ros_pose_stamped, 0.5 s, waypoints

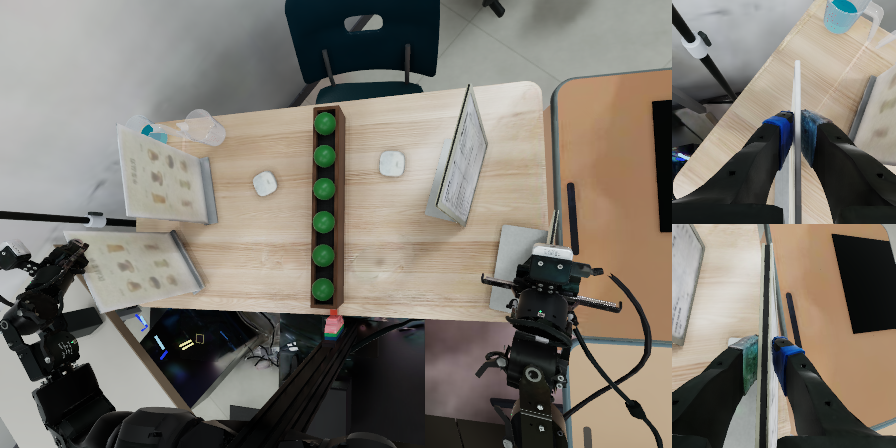R 282 -425 288, 69 -36 -63, -16 -92 35, 6. L 291 518 298, 63 39 -67, 56 -82 6, 3. Camera 298 -203 850, 5 22 -97, 0 -97 -22
right_pose: {position: {x: 0.2819, y: -0.4249, z: 0.2880}, orientation: {x: 0.902, y: -0.006, z: 0.384, w: 0.196}}
right_gripper: {position: 0.0056}
left_pose: {position: {x: 0.2913, y: 0.5177, z: 0.2979}, orientation: {x: -0.869, y: -0.282, z: -0.395, w: 0.095}}
left_gripper: {position: 0.0031}

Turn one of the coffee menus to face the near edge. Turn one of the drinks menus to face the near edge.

right_pose: {position: {x: 0.2546, y: -0.4170, z: 0.3020}, orientation: {x: 0.852, y: -0.156, z: 0.413, w: 0.282}}
right_gripper: {position: 0.0000}
left_pose: {position: {x: 0.2871, y: 0.5286, z: 0.3042}, orientation: {x: -0.831, y: -0.369, z: -0.390, w: 0.142}}
left_gripper: {position: 0.0000}
